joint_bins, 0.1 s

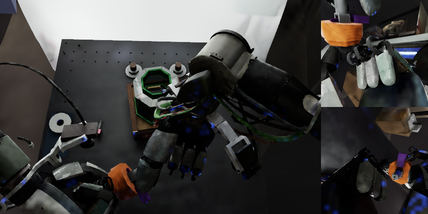R joints 1 -86 73 8 -82 10, 308 -1 159, -41 85 -34, -33 21 92, 45, tips 39 106 68, 42 36 74, 23 74 2, 36 73 -13, 47 71 -29. L joints 20 -51 59 116 -86 63, 298 71 139, 30 -41 -86, -88 -47 -8, 24, tips 34 -95 76, 32 -43 79, 25 -73 17, 41 -70 5, 56 -67 -8. Camera 165 -14 701, 46 -1 -89, -2 -100 0

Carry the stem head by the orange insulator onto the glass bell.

130 134 125 130 136 125 195 128 130 128 128 126 128 128 128 128 128 128 128 128 128 128 128 129 127 123 130 126 0 128 128 128 128 128 128 128 128 128 128 128 128 128 128 128
